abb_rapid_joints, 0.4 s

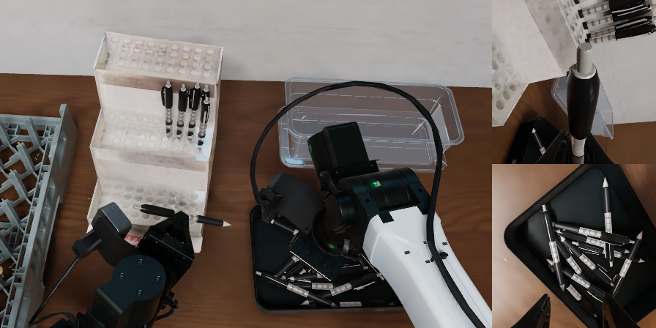R joints 14 88 74 -61 0 -41, 319 -180 177, 25 5 -97, 79 -59 17, 32. L joints -45 87 33 38 -22 -78, 349 6 186, 91 -34 -26, 12 -38 92, 9. Camera 2 -7 879, 53 -10 -84, -4 -100 9
T_ROB_R: MoveAbsJ [13.9,88.1,74.4,-61.3,0.4,-40.8], vmax, fine, tool0;
T_ROB_R: g_MoveTo 32.4;
T_ROB_L: MoveAbsJ [-44.8,86.8,33.1,37.6,-22.2,-78.0], vmax, fine, tool0;
T_ROB_L: g_MoveTo 9.4;

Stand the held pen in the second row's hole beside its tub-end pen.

T_ROB_R: MoveAbsJ [2.3,75.6,56.9,-47.5,-0.4,-2.9], vmax, fine, tool0;
T_ROB_R: g_MoveTo 33.7;
T_ROB_L: MoveAbsJ [-28.7,81.1,48.3,15.7,4.1,-18.1], vmax, fine, tool0;
T_ROB_L: g_MoveTo 0.0;
